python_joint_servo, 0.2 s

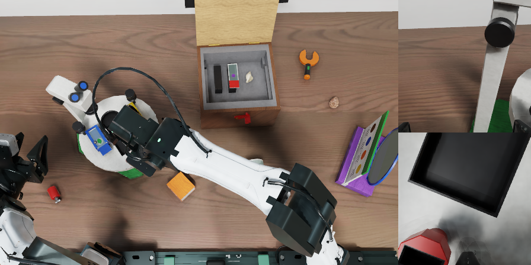R joints 60 118 100 -49 0 1, 258 169 137, 21 34 -92, 85 -53 0, 0. L joints 58 72 31 4 65 32, 272 413 200, 95 -16 -25, -16 -99 5, 56. Camera 19 23 914, 35 2 -94, 0 -100 -2
right.servo_j([1.039, 2.053, 1.742, -0.849, 0.004, 0.009])
right.gripper.move(0.000)
left.servo_j([1.017, 1.259, 0.539, 0.076, 1.126, 0.556])
left.gripper.move(0.056)

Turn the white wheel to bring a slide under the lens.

right.servo_j([1.109, 2.094, 1.837, -0.876, 0.039, 0.090])
left.servo_j([1.015, 1.254, 0.575, 0.093, 1.152, 0.538])
